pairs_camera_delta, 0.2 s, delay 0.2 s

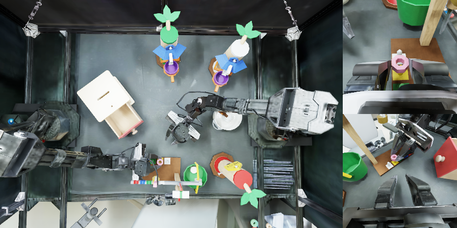R -5 113 786, -57 69 44, -77 -64 2, 24. L -52 202 794, 84 14 53, -10 99 -10, 25. Camera 852, 3 -6 -100

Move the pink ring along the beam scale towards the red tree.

R: position x=+0 y=+0 z=+0 grip=+1 | L: position x=-5 y=+3 z=+15 rotation rx=-0.2 ry=-0.2 rz=+0.3 grip=-13
